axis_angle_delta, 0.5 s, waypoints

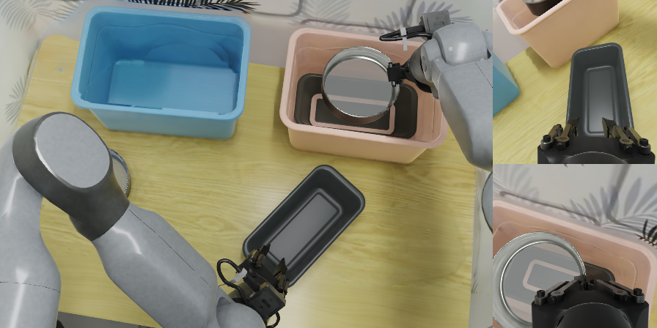R 709 -224 171, 33 12 -93, 36 -93 0, 3. L 339 -47 119, 61 -17 -78, -55 -80 -26, 37. Camera 164 -23 1226, 29 5 -96, 16 -99 0

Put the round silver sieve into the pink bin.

right position: -0.2 -0.2 -5.5; rotation: -0.58 0.81 0.08 0.5; gripper: 0.0
left position: -1.0 -6.0 -1.4; rotation: 0.09 -0.76 -0.65 0.7; gripper: 3.8
